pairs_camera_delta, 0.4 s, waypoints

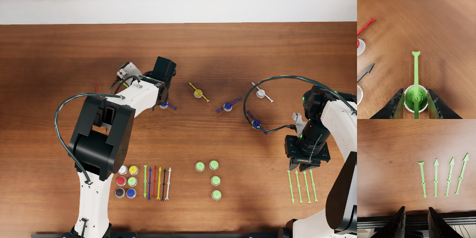R 323 128 821, -3 66 75, 99 11 -7, 23. L -153 -94 980, -52 -15 84, 66 -69 30, 24. Camera 897, -1 -38 -92

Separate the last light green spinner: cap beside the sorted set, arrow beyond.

R: position x=-69 y=-35 z=+11 rotation rx=-4.0 ry=+4.8 rz=+14.5 grip=+1 | L: position x=+73 y=+47 z=-54 rotation rx=+0.2 ry=+11.6 rz=+28.0 grip=-24
